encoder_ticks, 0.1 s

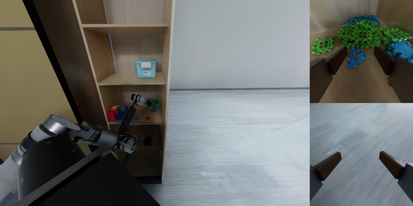R joints 111 -76 -85 -78 17 52 -8, 703 -486 -211, 75 -1 -66, -2 -100 0, 74. L joints -124 -80 80 -89 -1 74 -2, 808 715 35, 75 20 -63, 25 -97 0, 51. Torso joints 494. Base. Head 40 29. Camera 113 35 584, 67 57 -48, 64 -77 -1
3306,1180,1079,1163,2246,2635,1955,74,637,1134,2957,1030,2040,2889,2027,51,494,0,0,2048,2503,2373

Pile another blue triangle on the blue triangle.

3306,1180,1079,1163,2246,2635,1955,74,630,1139,2956,1047,2035,2881,2029,51,494,0,0,2048,2503,2373
